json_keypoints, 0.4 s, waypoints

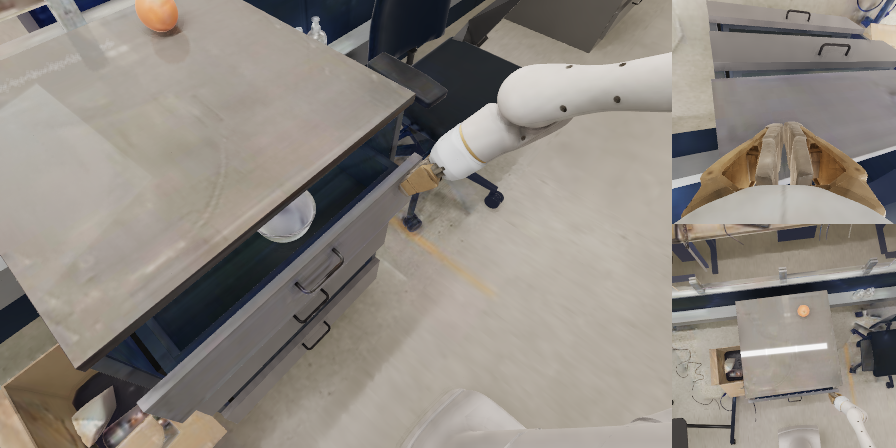R 452 -235 -153, 43 39 -81, -21 92 33, 0. Camera 246 174 402, 38 -38 -84, -71 -70 0
{"arm": {"points": [400.1, -281.2, -55.1, 454.4, -244.0, -155.9, 450.2, -225.5, -149.4]}}

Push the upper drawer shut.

{"arm": {"points": [441.1, -278.6, -53.2, 496.6, -241.2, -153.3, 492.4, -222.8, -146.8]}}
